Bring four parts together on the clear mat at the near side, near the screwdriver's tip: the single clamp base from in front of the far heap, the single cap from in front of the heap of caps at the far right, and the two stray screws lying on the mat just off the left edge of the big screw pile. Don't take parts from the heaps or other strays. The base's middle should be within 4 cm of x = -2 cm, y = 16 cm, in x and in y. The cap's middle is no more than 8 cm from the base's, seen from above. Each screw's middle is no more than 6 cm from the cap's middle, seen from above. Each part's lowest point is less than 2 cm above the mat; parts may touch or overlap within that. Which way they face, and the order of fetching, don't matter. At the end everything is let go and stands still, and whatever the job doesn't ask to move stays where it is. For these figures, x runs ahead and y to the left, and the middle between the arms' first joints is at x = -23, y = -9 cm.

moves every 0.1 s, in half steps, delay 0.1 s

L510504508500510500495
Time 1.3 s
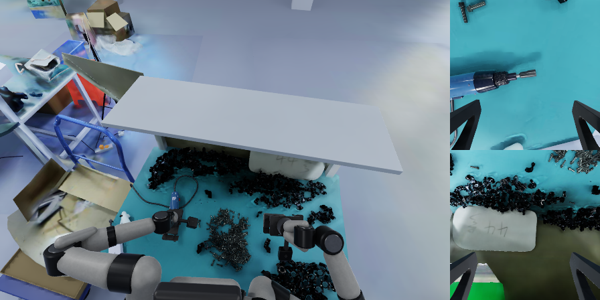C550 R553705337503581559400501504089e591703251 L446760347499600501494501400089e389673297

L519508519500518500495
L531516531500538502482
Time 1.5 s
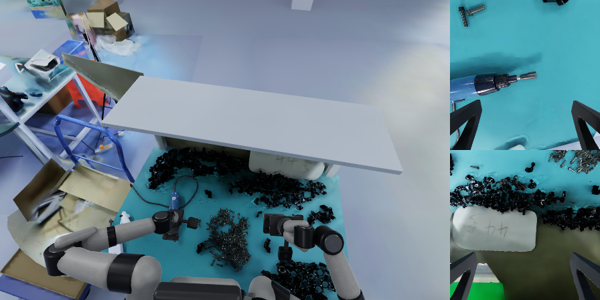C550 R553705337503581559400501504089e591703251 L449762349500600500484500401081e390675299

L538516540500554502486
L542516540500562502477e524498535
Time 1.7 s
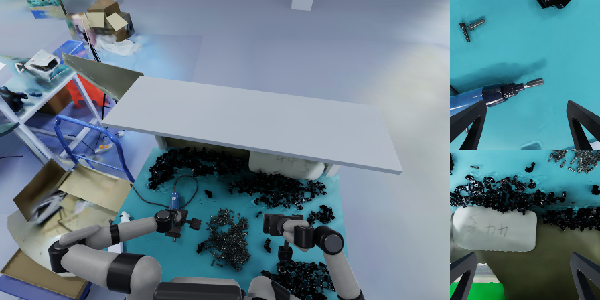C550 R553705337503581559400501504089e591703251 L454764352501600499464500407066e392675302

L536516540502564502486e524500535
L534516540502566502478
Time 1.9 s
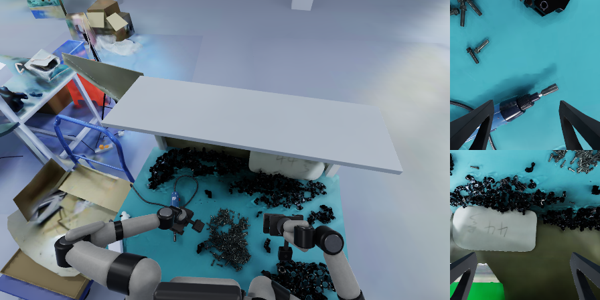C550 R553705337503581559400501504089e591703251 L458766354501600499443500418051e394676305

L534516542502566502487
L534520538502566502480
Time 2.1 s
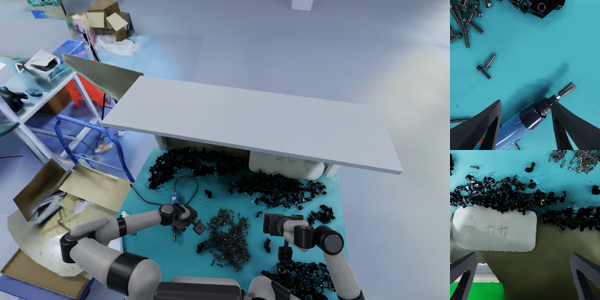C550 R553705337503581559400501504089e591703251 L460768357501600499430500429040e395677307

L536524536500566502488
L536534534500562502488
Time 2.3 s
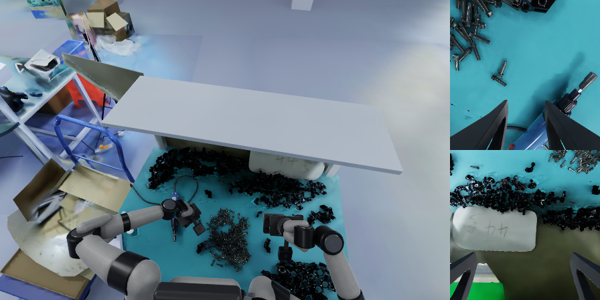C550 R553705337503581559400501504089e591703251 L465770361501600499412500453027e399681312

L538542534500560502500
L527544523500540500500
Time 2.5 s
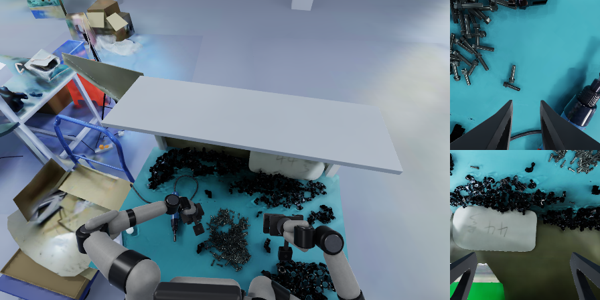C550 R553705337503581559400501504089e591703251 L467775364500600499405499470024e402684316

L519540517502520500500
L508532510502508498500
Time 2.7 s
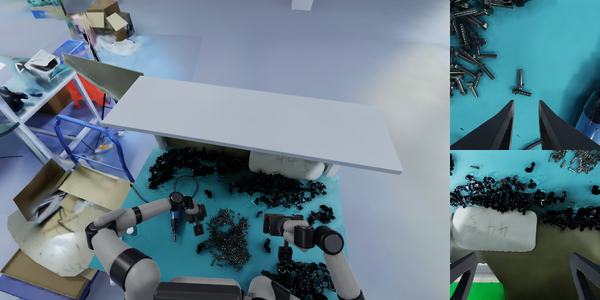C550 R553705337503581559400501504089e591703251 L469778364500600499403500476024e404687318

L502526508
L500514508
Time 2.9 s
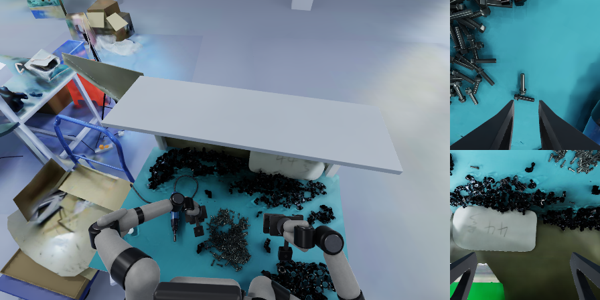C550 R553705337503581559400501504089e591703251 L469781364500600498403500476024e405689318

L500504510
L500500510
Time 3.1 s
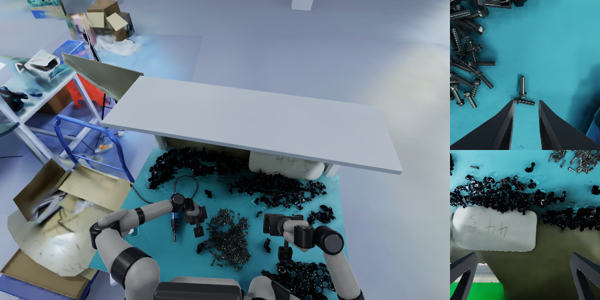C550 R553705337503581559400501504089e591703251 L469781364500600498403500476024e405689318

L500498510
L500500508
L498500508
L500498508
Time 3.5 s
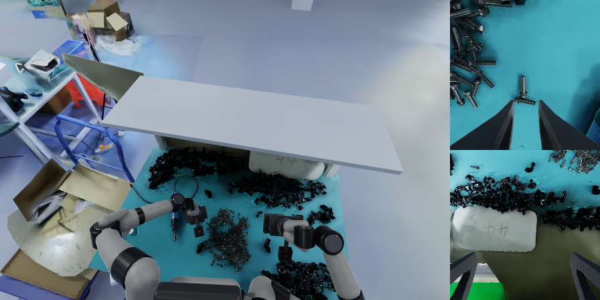C550 R553705337503581559400501504089e591703251 L469781365501600499403500476024e405689318

L500498504
hold
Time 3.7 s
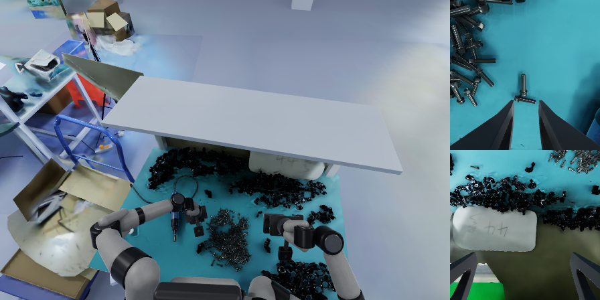C550 R553705337503581559400501504089e591703251 L469781365501600499403500476024e405689318

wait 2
L502518502
L506534504
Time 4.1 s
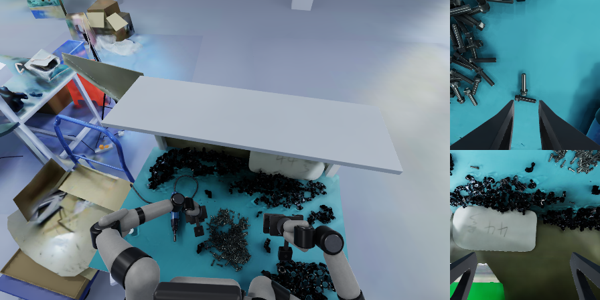C550 R553705337503581559400501504089e591703251 L469781366500600500403500477024e406690319

L506542500
L506540496
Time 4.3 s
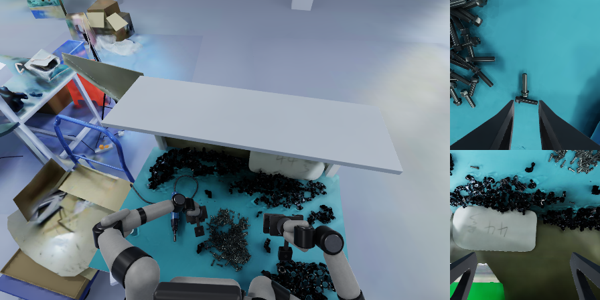C550 R553705337503581559400501504089e591703251 L470786366500600500403500477024e407692319

L502534498
L500530498
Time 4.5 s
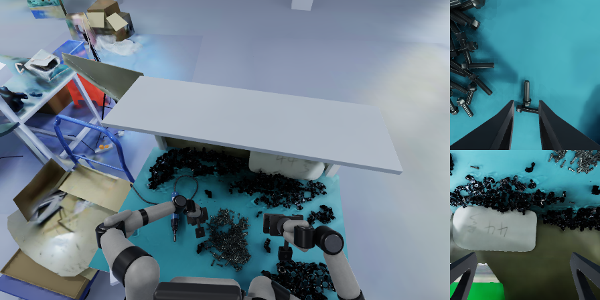C550 R553705337503581559400501504089e591703251 L470789366500600500403500476024e408694320

L502524496
L502520498
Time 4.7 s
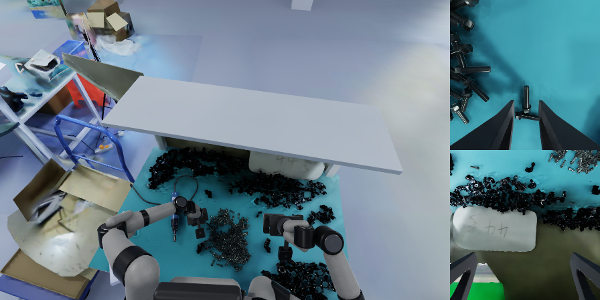C550 R553705337503581559400501504089e591703251 L470791366500600500403500476024e408695320

L502516498
L500512498
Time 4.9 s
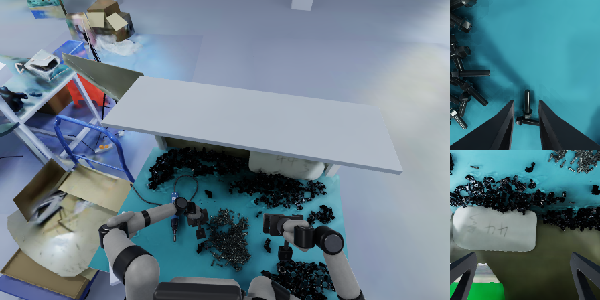C550 R553705337503581559400501504089e591703251 L470792366500600500403500476024e408696320

L500506498498498500476
L500502498500498500476
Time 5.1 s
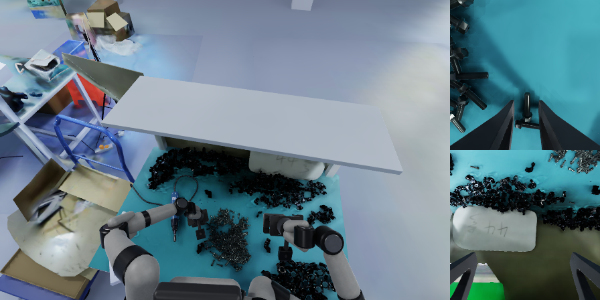C550 R553705337503581559400501504089e591703251 L470793366500600500403500476011e409696320

L500502498500500500489
hold
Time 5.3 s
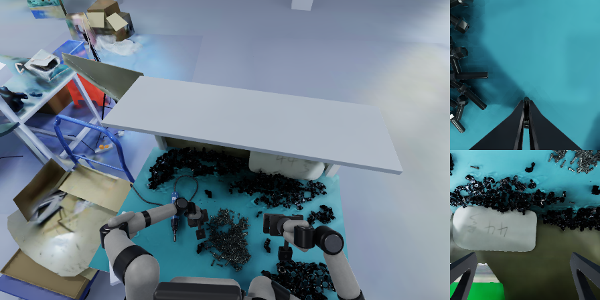C550 R553705337503581559400501504089e591703251 L470793366500600500403500476004e409696320

hold
L500502496
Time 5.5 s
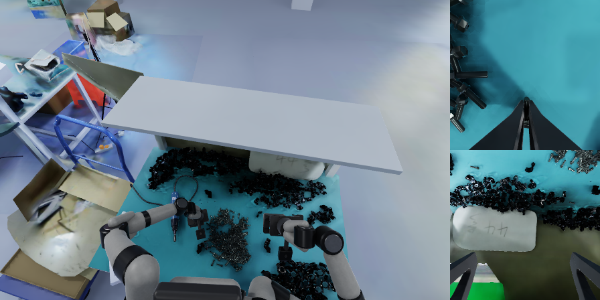C550 R553705337503581559400501504089e591703251 L470793366501600500403501476005e409696320

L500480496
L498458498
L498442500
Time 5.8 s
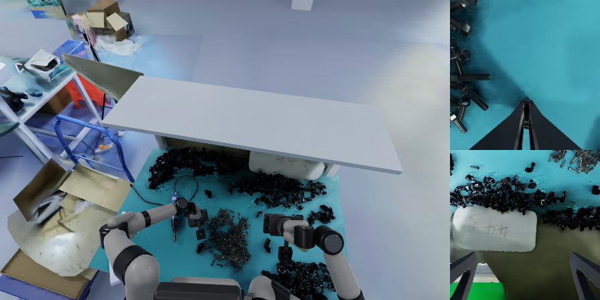C550 R553705337503581559400501504089e591703251 L471790365502600499403502476004e408695320

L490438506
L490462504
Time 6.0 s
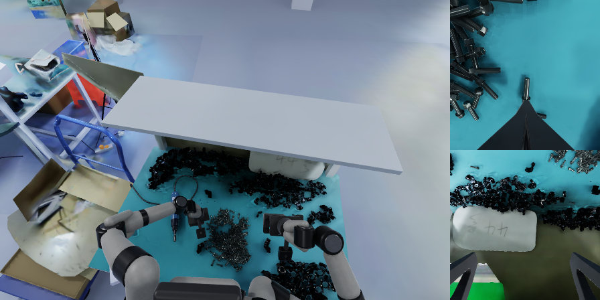C550 R553705337503581559400501504089e591703251 L471785365502600499403502477000e407692319

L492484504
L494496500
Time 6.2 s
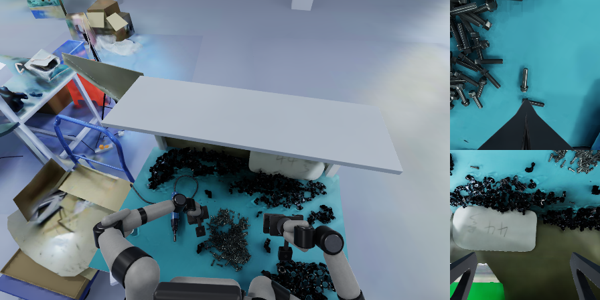C550 R553705337503581559400501504089e591703251 L471783366502600500403502477000e406691319

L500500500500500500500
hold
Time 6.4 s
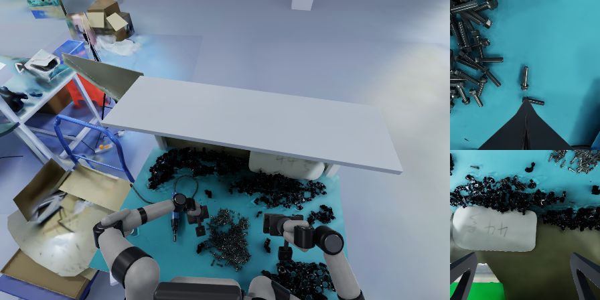C550 R553705337503581559400501504089e591703251 L471783366502600500403502477000e406691319

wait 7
L502514502500504500527
L504530504500510500527
L502538504500510500521
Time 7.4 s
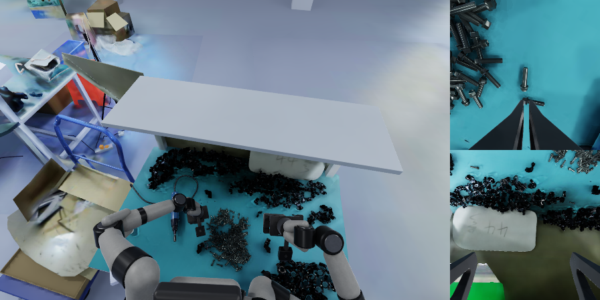C550 R553705337503581559400501504089e591703251 L470786367501600500402501480024e407693320

L508534502500510498500
L506526504500506500500
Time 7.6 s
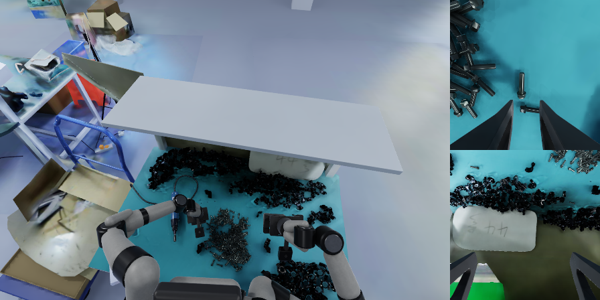C550 R553705337503581559400501504089e591703251 L471788366501600500401501483025e408694320

L506522504
L506518504
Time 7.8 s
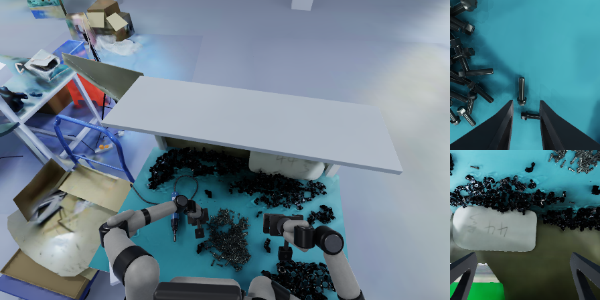C550 R553705337503581559400501504089e591703251 L471791367501600500401500484025e409695321

L504516502
L502512504
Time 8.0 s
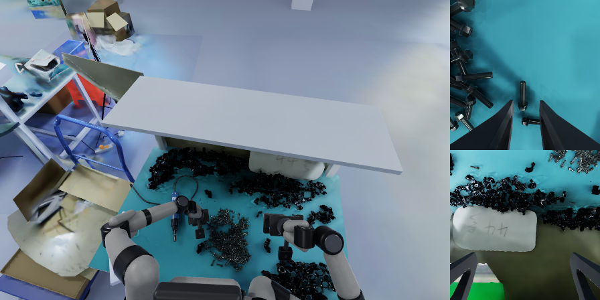C550 R553705337503581559400501504089e591703251 L471792366501600499401501484025e410696321

L504508504
L504504504502502498474
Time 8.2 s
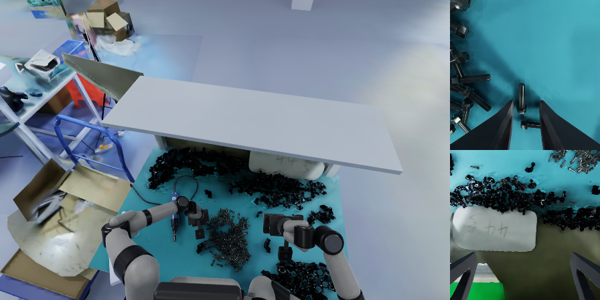C550 R553705337503581559400501504089e591703251 L471793366501600499401500484025e410697321

L504502504502502498474
L502502502502500498487
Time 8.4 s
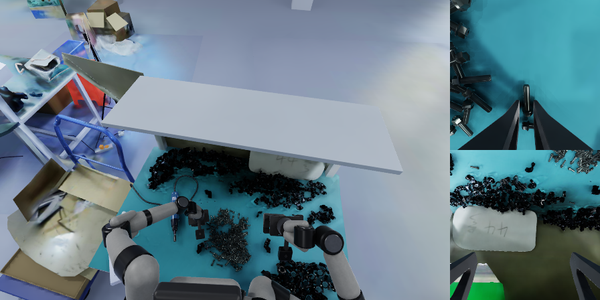C550 R553705337503581559400501504089e591703251 L471793367501600500401501484009e410697321

L502502502500500500491
L502502502500500500492
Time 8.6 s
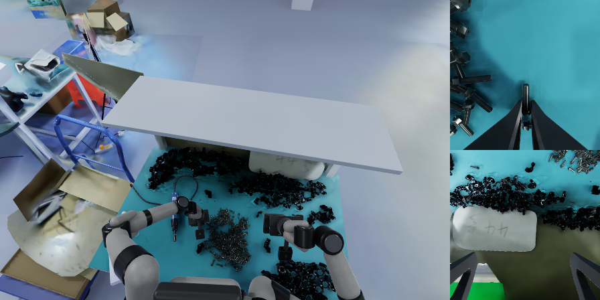C550 R553705337503581559400501504089e591703251 L471793367501600500401501484009e410697321

L502500502500500500491
L502480502
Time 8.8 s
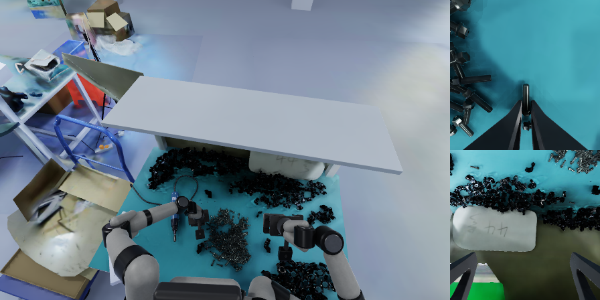C550 R553705337503581559400501504089e591703251 L471793367501600500401501485009e410697321

L502458502
L500440500
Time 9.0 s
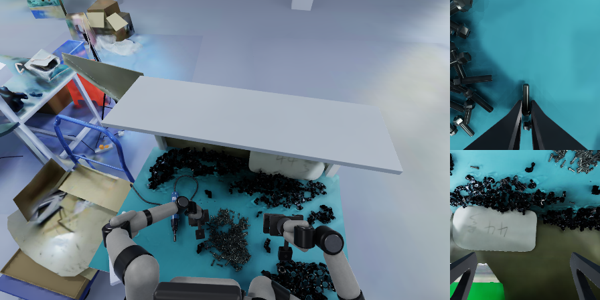C550 R553705337503581559400501504089e591703251 L473789366503600499401503485009e409695321

L490436504
L486462505
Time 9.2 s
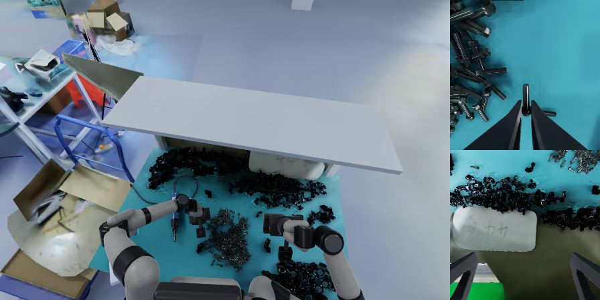C550 R553705337503581559400501504089e591703251 L473784367503600500401503485009e408692321

L490484502
L494496498
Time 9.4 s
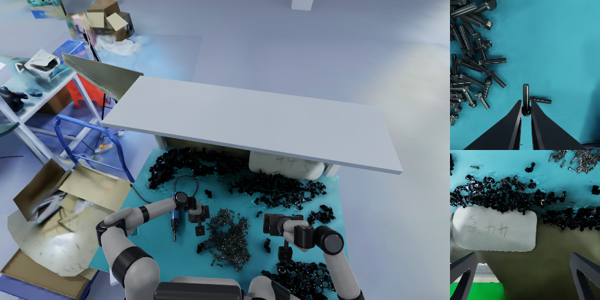C550 R553705337503581559400501504089e591703251 L472783367503600500401503485009e408691321

L494498498
L494498498
L494498496
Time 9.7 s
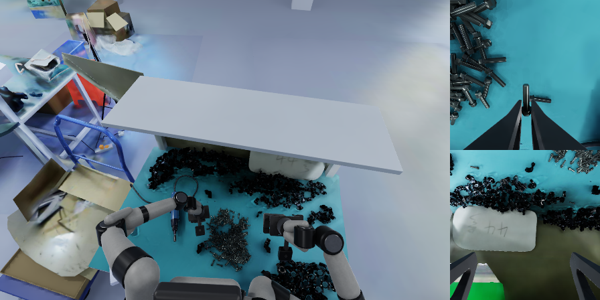C550 R553705337503581559400501504089e591703251 L472783367502600500401502485009e408691320

L496498498
hold
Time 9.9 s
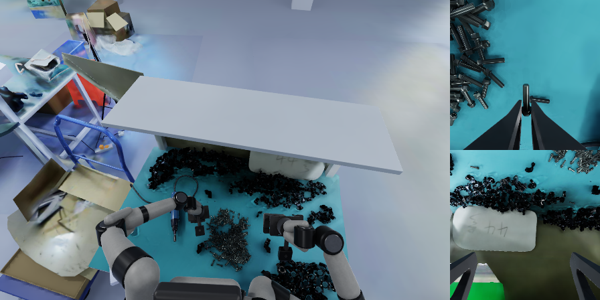C550 R553705337503581559400501504089e591703251 L472783367502600500401502485009e408691320

hold
hold
